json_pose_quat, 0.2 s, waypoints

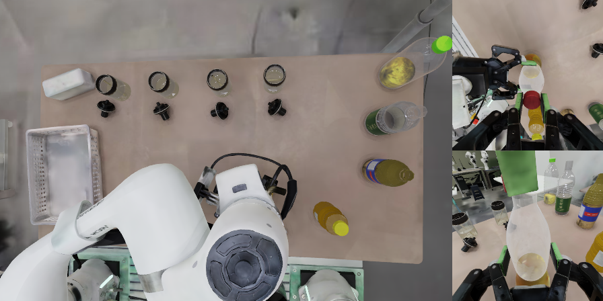R 340 -191 143, 82 -52 -23, -54 -84 0, 65. L 344 -188 253, 0 0 -100, 90 -43 0, 28. Camera 449 -206 852, 1 14 -99, 0 -99 -14
{"right": {"position": [0.340, -0.191, 0.143], "rotation": [0.171, 0.753, -0.220, 0.596], "gripper": 0.065}, "left": {"position": [0.344, -0.188, 0.253], "rotation": [0.002, -0.845, -0.534, 0.000], "gripper": 0.028}}

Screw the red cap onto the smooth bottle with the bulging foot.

{"right": {"gripper": 0.024}, "left": {"position": [0.344, -0.187, 0.248], "rotation": [0.001, -0.845, -0.534, 0.001], "gripper": 0.000}}
